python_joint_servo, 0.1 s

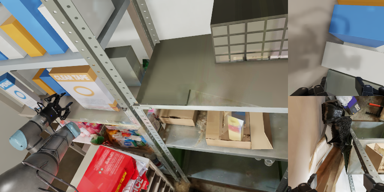R joints 45 -127 111 -94 -70 -42, 372 -360 428, 47 1 -88, -1 100 1, 87. L joints 134 -57 93 -190 -133 96, 584 806 305, 95 -3 -32, 32 21 92, 58. Camera 140 -3 929, 54 43 -73, 24 -90 -35
right.servo_j([0.785, -2.215, 1.937, -1.646, -1.219, -0.725])
right.gripper.move(0.087)
left.servo_j([2.344, -0.990, 1.630, -3.318, -2.315, 1.677])
left.gripper.move(0.058)

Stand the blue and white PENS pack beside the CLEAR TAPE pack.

left.servo_j([2.357, -0.975, 1.624, -3.411, -2.297, 1.486])
